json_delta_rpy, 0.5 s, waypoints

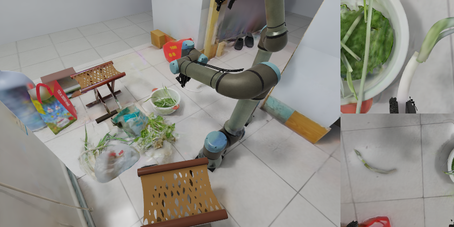R 360 -246 698, 20 -7 -98, 31 95 0, 87. L 432 3 243, 4 2 -100, -33 -94 -3, 9. Camera -152 790 1014, 45 -49 -74, -74 -67 0

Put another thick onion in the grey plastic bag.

{"right": {"position": {"x": -0.1, "y": 0.1, "z": 0.1}}, "left": {"position": {"x": 34.6, "y": 188.7, "z": -0.1}, "rotation": {"roll": -0.4, "pitch": -1.3, "yaw": 20.5}, "grip": 0.10}}
